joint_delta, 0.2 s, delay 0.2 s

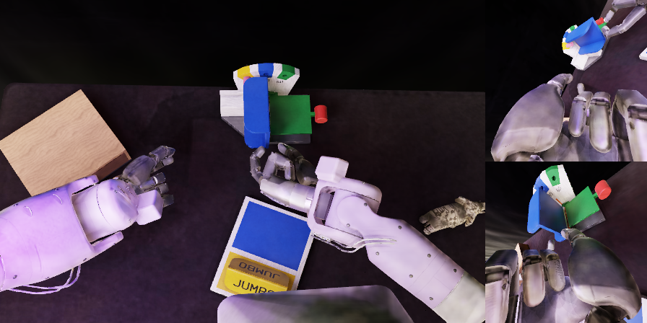R joints 43 -33 31 90 117 -21 12, 522 -1 113, 96 18 -20, 18 -98 -3, 26, tips -56 -78 196, -50 -109 196, -28 -77 100, -9 -79 93, 10 -87 83. L joints 116 -50 -56 103 66 -19 0, 496 192 149, 62 -74 -24, -16 19 -97, 21, tips -48 80 195, -46 109 195, -23 75 103, -3 77 97, 16 85 87. Camera 172 64 1050, 33 -1 -95, -2 -100 0

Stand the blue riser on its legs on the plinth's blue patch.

R541551499411500474492474t505489494i505512494m500500500 L500500500500500500500503t500501500i500499500m500500500
